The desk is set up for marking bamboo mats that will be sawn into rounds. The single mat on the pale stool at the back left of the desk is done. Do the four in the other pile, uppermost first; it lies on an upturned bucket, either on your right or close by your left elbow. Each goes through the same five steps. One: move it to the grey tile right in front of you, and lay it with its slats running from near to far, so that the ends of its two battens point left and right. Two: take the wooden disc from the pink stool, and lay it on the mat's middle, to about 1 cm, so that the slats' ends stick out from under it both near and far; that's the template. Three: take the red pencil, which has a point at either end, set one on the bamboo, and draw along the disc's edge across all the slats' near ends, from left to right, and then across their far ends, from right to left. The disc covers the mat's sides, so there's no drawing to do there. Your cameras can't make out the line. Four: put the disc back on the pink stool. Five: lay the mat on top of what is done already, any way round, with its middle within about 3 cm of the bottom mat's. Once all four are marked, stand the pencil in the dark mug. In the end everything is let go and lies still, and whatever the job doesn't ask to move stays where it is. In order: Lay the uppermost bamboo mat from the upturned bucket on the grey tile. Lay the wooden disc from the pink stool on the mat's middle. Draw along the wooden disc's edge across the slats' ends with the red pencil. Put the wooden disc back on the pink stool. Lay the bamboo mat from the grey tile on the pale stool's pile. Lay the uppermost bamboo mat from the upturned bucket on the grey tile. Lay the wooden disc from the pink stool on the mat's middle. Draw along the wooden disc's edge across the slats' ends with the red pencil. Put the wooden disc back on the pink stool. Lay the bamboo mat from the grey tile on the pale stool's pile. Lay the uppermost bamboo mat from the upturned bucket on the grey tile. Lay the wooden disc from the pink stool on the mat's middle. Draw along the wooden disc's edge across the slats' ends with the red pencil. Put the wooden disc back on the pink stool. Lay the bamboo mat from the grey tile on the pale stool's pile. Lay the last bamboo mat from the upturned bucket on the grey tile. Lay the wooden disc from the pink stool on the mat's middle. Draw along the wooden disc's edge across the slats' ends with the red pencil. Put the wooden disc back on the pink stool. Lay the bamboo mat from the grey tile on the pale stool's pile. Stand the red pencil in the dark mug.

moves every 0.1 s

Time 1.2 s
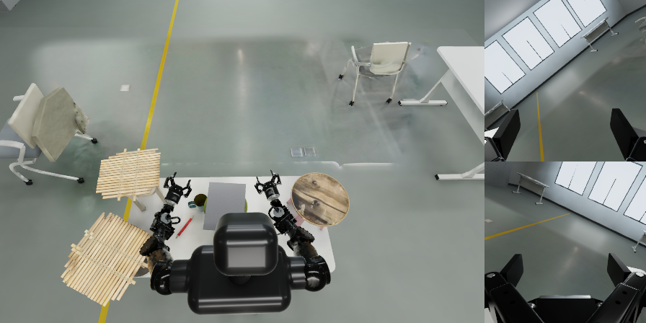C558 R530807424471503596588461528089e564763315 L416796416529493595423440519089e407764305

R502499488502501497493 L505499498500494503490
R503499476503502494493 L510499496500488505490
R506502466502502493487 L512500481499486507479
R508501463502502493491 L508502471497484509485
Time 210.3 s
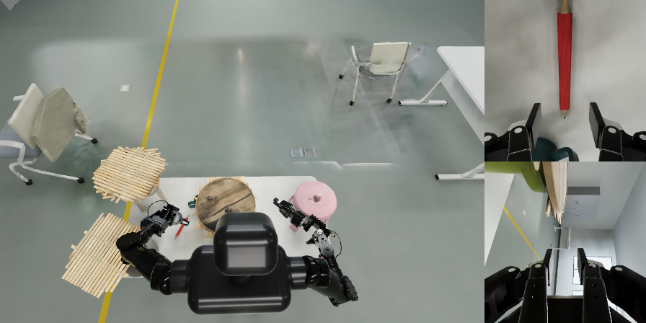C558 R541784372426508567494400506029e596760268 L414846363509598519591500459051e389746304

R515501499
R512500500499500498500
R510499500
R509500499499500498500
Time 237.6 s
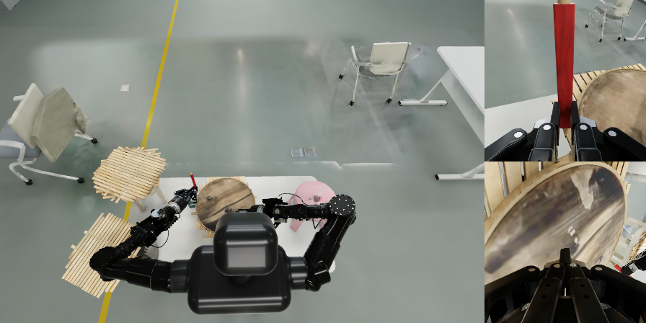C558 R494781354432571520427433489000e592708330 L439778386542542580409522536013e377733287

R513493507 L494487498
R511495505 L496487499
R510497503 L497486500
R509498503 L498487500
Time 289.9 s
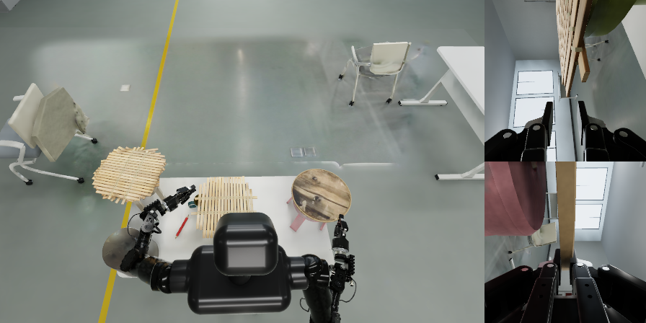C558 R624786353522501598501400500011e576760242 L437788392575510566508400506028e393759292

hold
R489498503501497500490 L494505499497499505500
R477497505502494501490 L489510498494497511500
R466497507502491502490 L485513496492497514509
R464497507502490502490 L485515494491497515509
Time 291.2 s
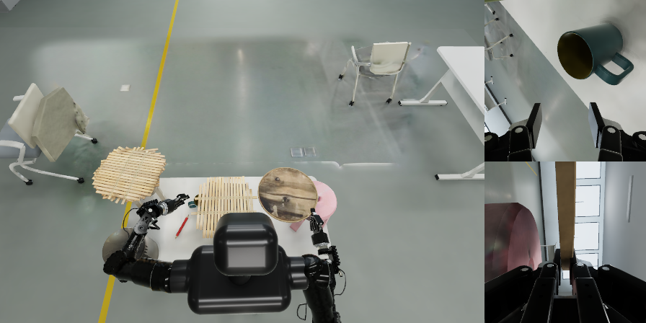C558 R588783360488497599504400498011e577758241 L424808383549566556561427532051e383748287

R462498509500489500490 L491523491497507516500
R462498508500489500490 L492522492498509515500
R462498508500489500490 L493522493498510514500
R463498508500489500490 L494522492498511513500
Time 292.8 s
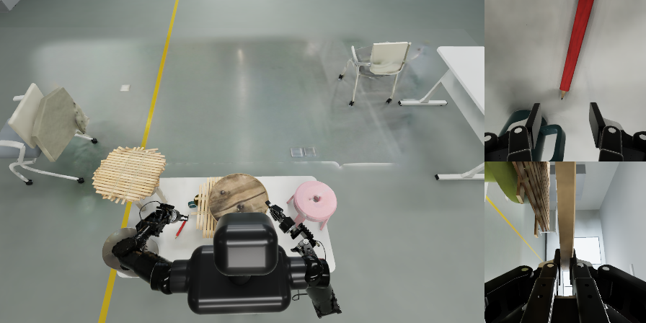C558 R530782369435498576503400500011e581767259 L415841366516596524597489477052e387747299

R478500503500494499490 L500507496499508505500
R478499502500494499490 L500507496499508505500
R483498502501495500490 L501505498499506504500e502496508
R485499501500496500490 L501504498499505503500e501496507
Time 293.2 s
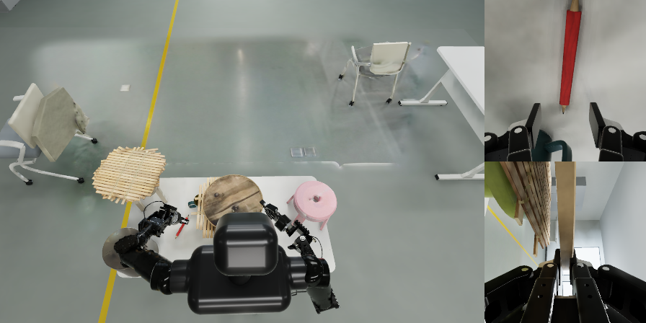C558 R524782370431499572502400500011e581768262 L414844363513597521595495468052e388747301

R487500502500497499490 L501501501500504502500
R488499501500497500490e504500508 L501502500500503502500
R490499501500497500490e504500508 L501503499500503502500
R492500501 L501503498500503502500
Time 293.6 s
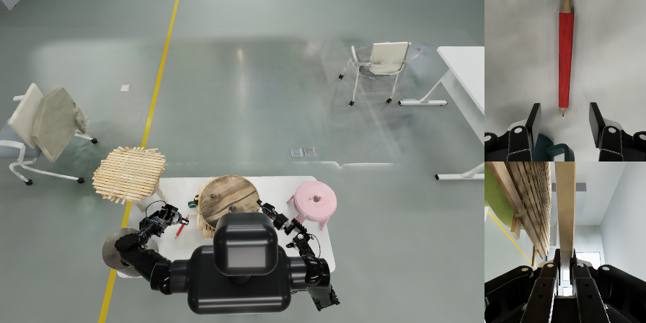C558 R520782370428499570501400500011e581768265 L414845363510598520593498463052e388746303

R492501501500498499490 L501503498499503502500
R490500501500497499490 L502502499499504502500
R493500501 L502501500
R496500500 L502500501
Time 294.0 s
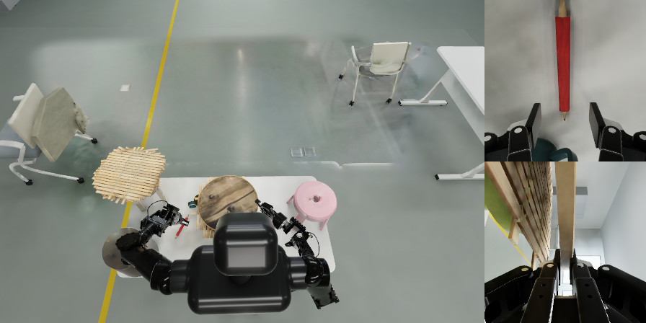C558 R518782371427500568500400500011e581769266 L414846362508598518591500459052e389746304

R498501499
R497500499
R497500499
R497500499
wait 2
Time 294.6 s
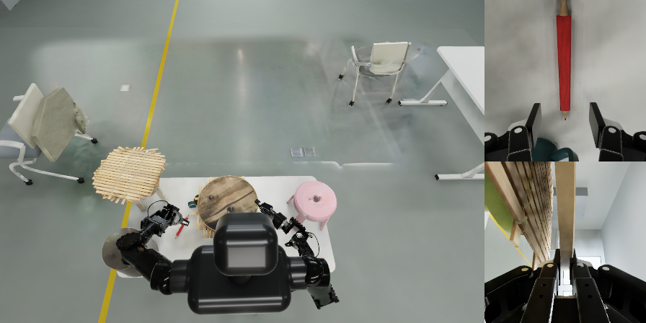C558 R517783371426500568500400500011e581769266 L414846363508598518591500459052e389746304

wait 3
R500506500
R501512500
R501514501
R500512501
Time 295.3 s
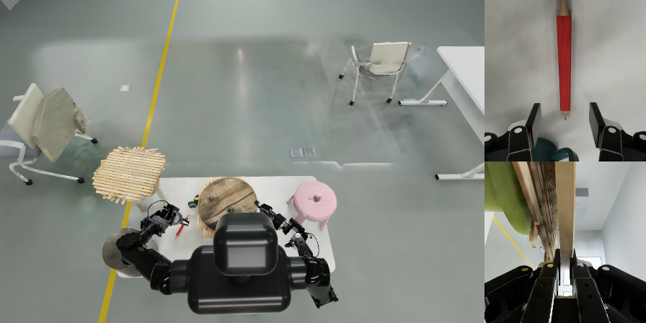C558 R517786371426501568500400500011e581769267 L414846363508598518591500459052e389746304

R500510501
R501511500
R501509500500500500514
R501506500499500499514
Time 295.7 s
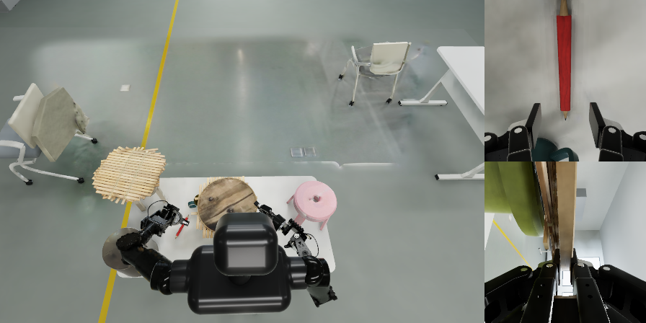C558 R517789371426499567501400500016e580770268 L414846363508598518591500459052e389746304

R501503501499500499512
R501502500
R502504500
R502504500
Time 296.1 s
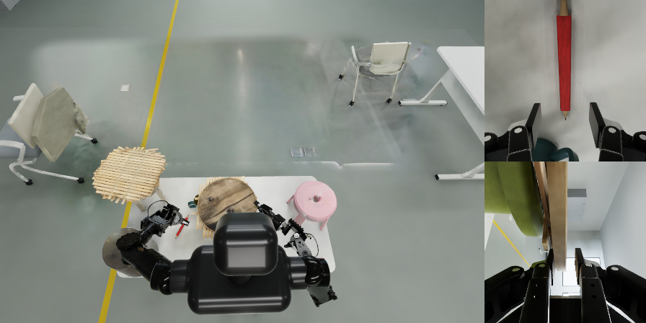C558 R517789371426499567501400500024e580770268 L414846363508598518591500459052e389746304

R502503500
R507502500
R513501500
R516501500
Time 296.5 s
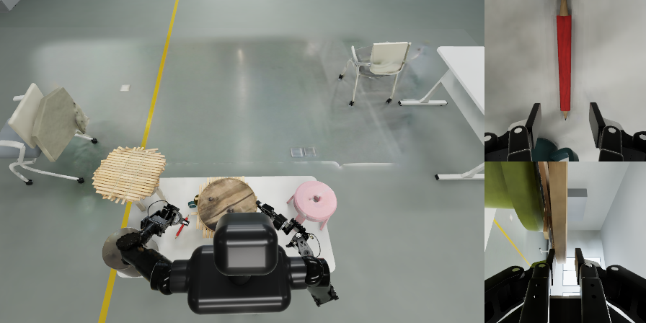C558 R520789371426499567501400500024e581769268 L414846363508598518591500459052e389746304

R516502499
R508496499
R502490499
R495491499
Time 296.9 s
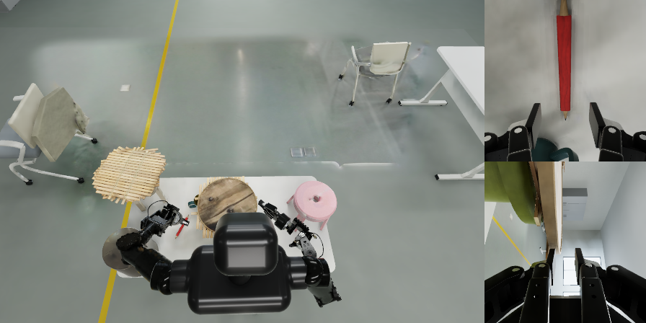C558 R522786371426500567500400500024e583768268 L414846363508598518591500459052e389746304

R492498499
R490501500
R489501500
R503499500
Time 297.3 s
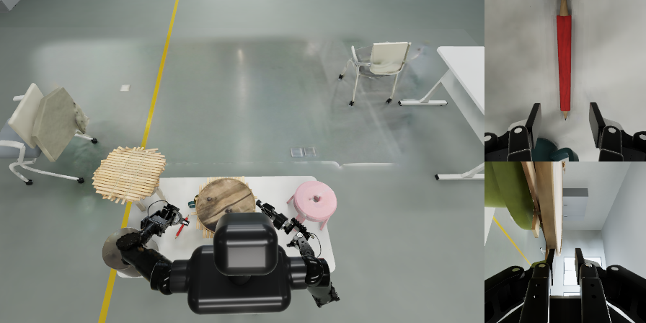C558 R520786371426500567500400500024e583768267 L414846363508598518591500459052e389746304

R518498500e515493501
R531498501499501498500e522488500
R534501500497500496500
R535499499496500495500
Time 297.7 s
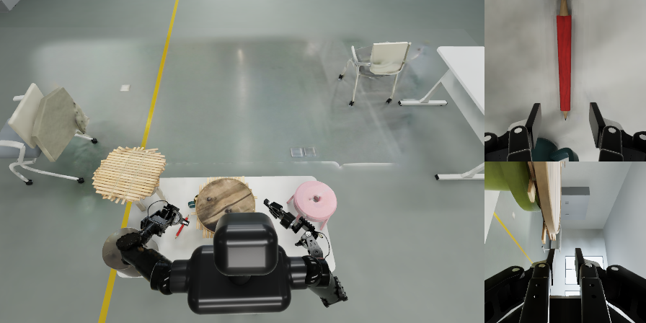C558 R531785372426503568499400502024e589765268 L414846363508598518591500459052e389746304

R533500499496500495500
R520500498498500497500
R517501499498500497506
R519500499497500498507
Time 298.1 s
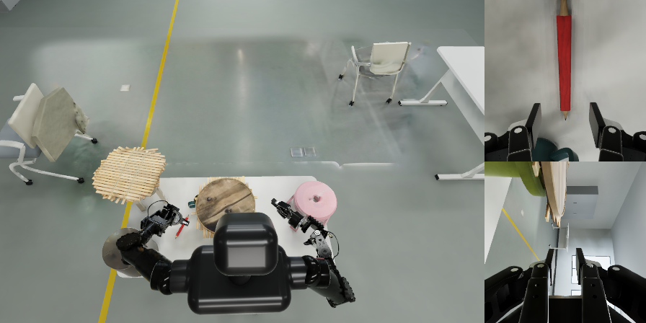C558 R540784372427508567495400506027e594761267 L414846363508598518591500459052e389746304

R520500500498500497505
R515502499498500498500
R512501499498500498500
R510501499
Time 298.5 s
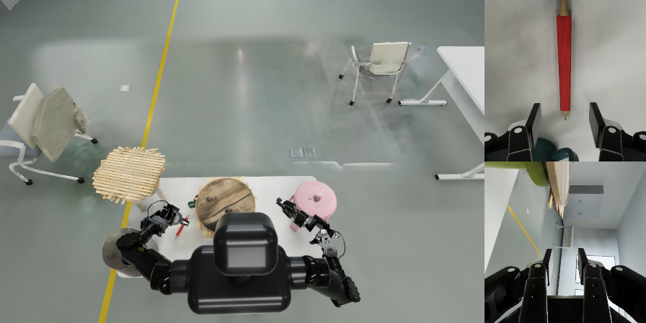C558 R545784372427511567492401508030e597758267 L414846363508598518591500459052e389746304

R509500499
R508500499499500499500e510491502
R508501500e510490502
R508501500498500498500
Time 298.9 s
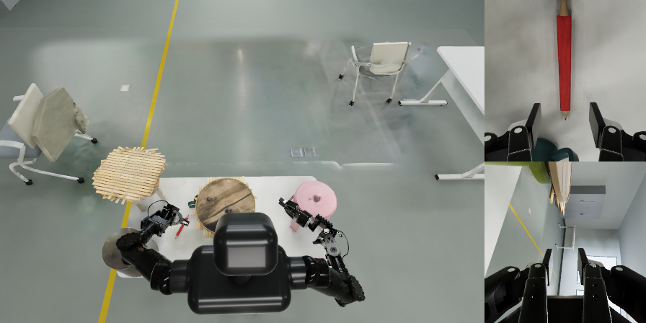C558 R548784372427513567491401509030e600755268 L414846363508598518591500459052e389746304

R507500500
R504500499
R501501499
hold
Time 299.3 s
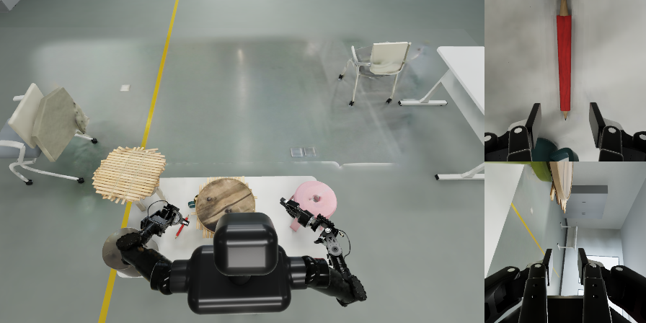C558 R550783372427514567490401510030e601754268 L414846363508598518591500459052e389747304

hold
L501511503
L501521506
L503523505
L504520504
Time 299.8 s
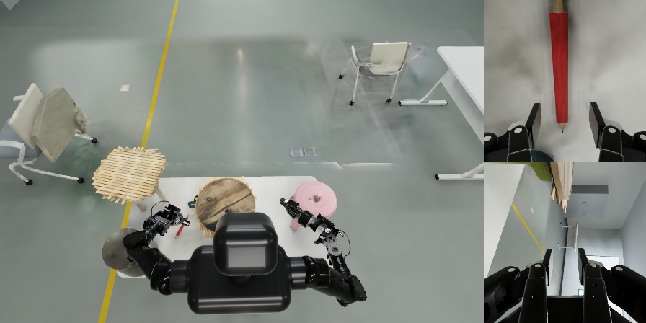C558 R550783372427514567490401510030e601754268 L414852364508598518591500459052e393750306

L504514503
L503509502
L502504501501500499460
L501502500500500499460
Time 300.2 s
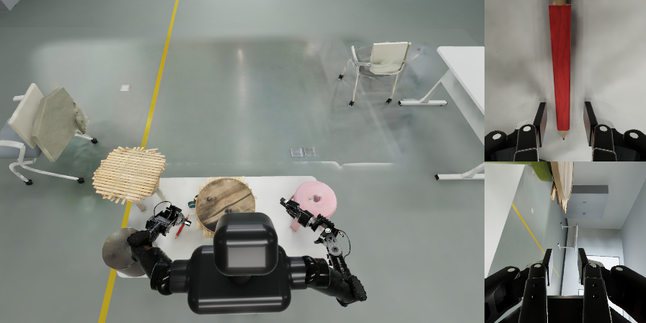C558 R550784372427514567490401510030e601754268 L415856366509598519591500459031e396752308

L500501498500499500460
L500502497499500500479
L501502497499500500488
L500502497499500500488
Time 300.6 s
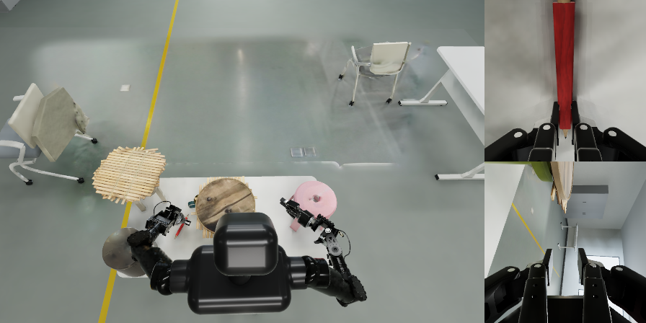C558 R550784372427514567490401510030e601754268 L415856366509598519592500460014e395752308

L500502497500500500488
L500491497
L500480497
L498473501
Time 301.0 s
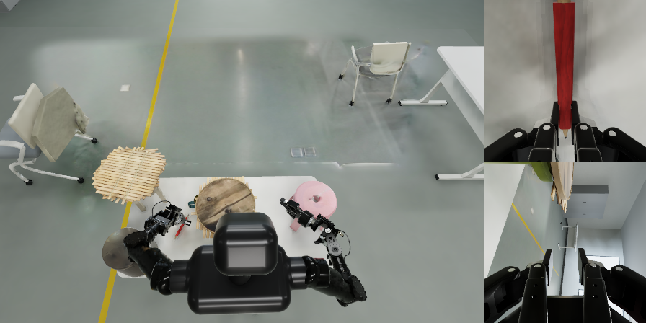C558 R550784372427514567490401510030e601754268 L416851364509598518591499459014e393750306

L497473501
L497483502
L497494502
L498499502
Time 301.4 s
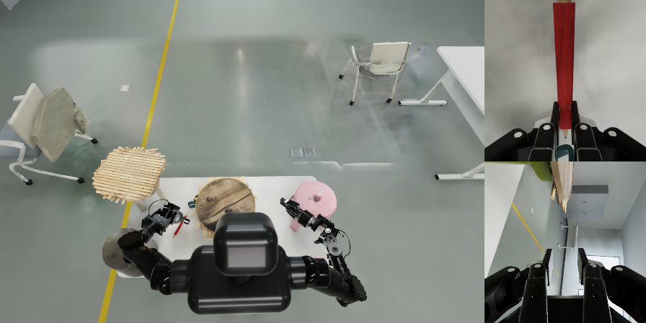C558 R550784372427514567490401510030e601754268 L415846365509598519591499460014e390747305

hold
hold
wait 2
R498499500500498498500 L502494497499495496490
R496497500500496496500 L504488494498490492490
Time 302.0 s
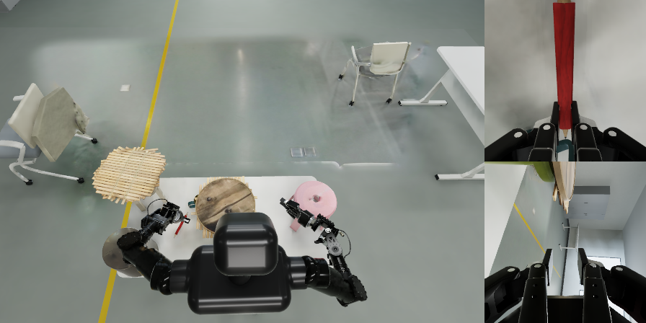C558 R549784372426516566488401510030e602754268 L416844365513597519593495464014e389746304

R494495500500495496494 L502485490497486490490
R494494500500495496494 L501484489497485489490
R494495500500494495491 L501484488497485489490
R494494501500494495494e511488511 L501484487496485489490
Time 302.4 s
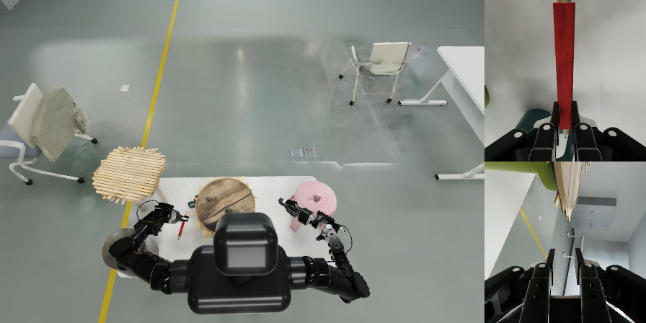C558 R547782371423521560482402510022e604752271 L419836362525595520596478485014e385744298

R494494501500495495493e512487511 L502484487495485488490e488487487
R496494501500495494495 L501483487495485488490e488485488
R495494501500495495493 L500480490496485489490
R494494501501495495495 L501480491496485489490
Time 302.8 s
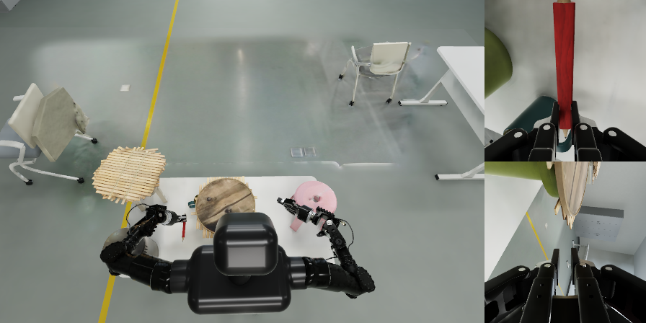C558 R545781371421527555474404509014e608747275 L421828359538590521591460507014e380739293

R494495500501495495494 L501481489494486489490
R494495500500495495500 L500481489494486489490
R494494500500495495500e509486512 L501480489494487488490
R494493500500495495500e509485512 L501481489493487488490
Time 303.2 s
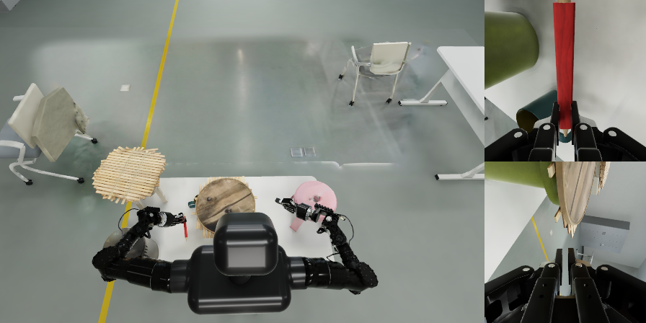C558 R543780371420532550468406508009e610745278 L423820356548584523581447525014e378736288

R496493501501495495500 L501480490492487488490
R495494501501495495500 L501480490492487488490e493481493
R495495500500495495491 L501479490492488488490e494480493
R495493500500495495491e506487512 L501477492492488488490
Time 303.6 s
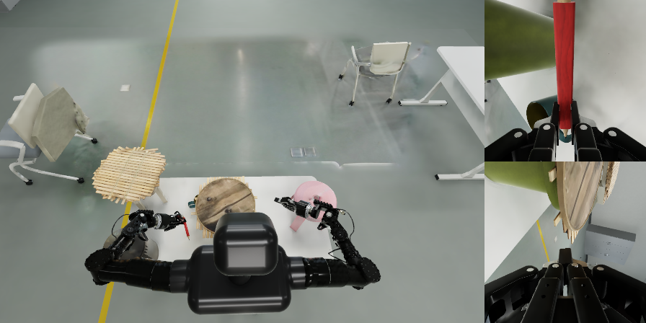C558 R541778371419538544460408506001e612741282 L425810352561575524560436548014e375728284

R494494500501495495500e506486512 L502478492492488487490
R496493501501495494500 L502480491492489487490
R496493500501495495500 L503479492492489487490
R495493500501495495500 L505479492492489487490
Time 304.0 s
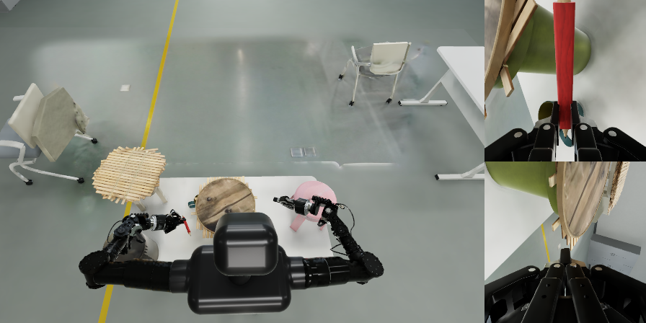C558 R539776370419544539453412503000e613737286 L427800350571564528537431563014e374723281

R494495499500495495500 L505481490491490486490
R494493500501495495500 L506482490491490486490
R494493500501495495500e503486512 L507483492492490486490
R494493499501495495500e504484512 L508482492492491486490
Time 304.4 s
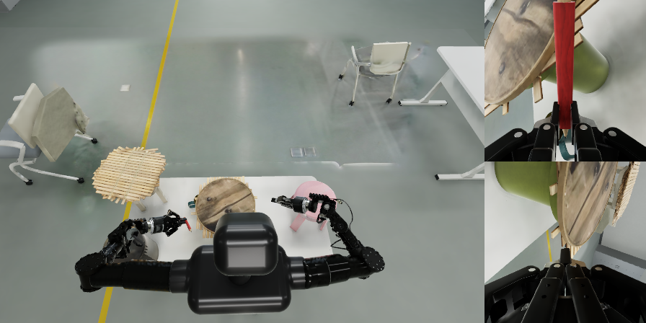C558 R537775369420549534448414501000e614734290 L430793348579553532515433573014e373719279

R496491501502495494500 L508483492492491485490
R496492501501495495500 L508483491492491485490
R495493500501495495500 L509484491492491485490
R495494500501496495500 L510483492492491485490
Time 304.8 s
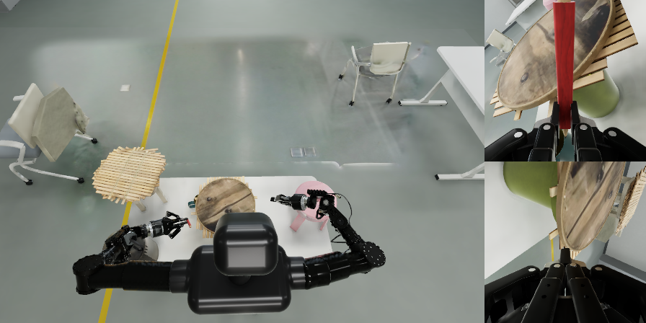C558 R536773369422556529441419496000e614730294 L434784346585536539488441580014e373716277

R494493499501495495500 L510484492492491484490
R494493498501495495500e501487511 L510484492492492483490
R494492499501495495500e501486511 L511485493493492483490
R496491501502496495500 L512486494494493484490
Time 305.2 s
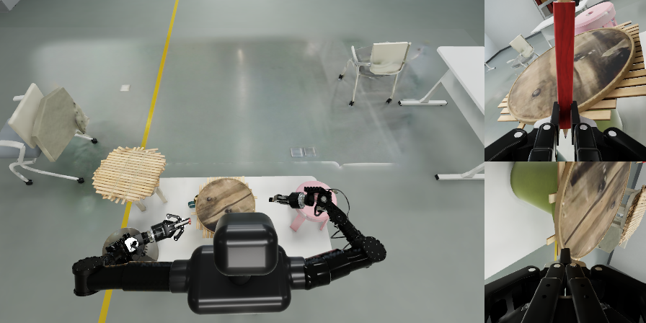C558 R534772368424560524436423493000e614727297 L438777344586521546468453582014e373715276

R497494501502497497500 L508493495496496490490
R497496499501497498500 L507495496497497491490
R497497499501497497500 L507493497497496490490
R496496500501497498500e500490507 L508494497496497490490
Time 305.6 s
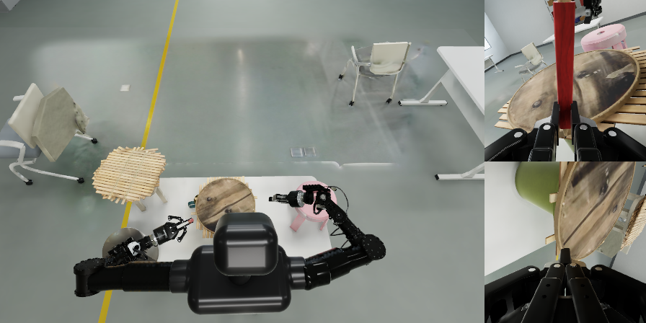C558 R533771368426564522433426489000e614725300 L441774343586509551455463581014e373718275

R495496499500497499500e500489506 L507495497497497492490
R499493503502498498500 L506499498498498494490e501512493
R499494502502498497500 L505504498498499495490e501516492
R497496499501498497500 L504510497497498495490
